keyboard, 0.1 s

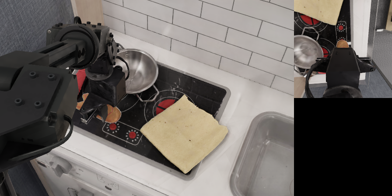R -68 546 342, -1 100 -3, -50 -4 -87, 19. Camera 598, 0 83 55, 100 0 0

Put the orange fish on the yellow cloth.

> x19
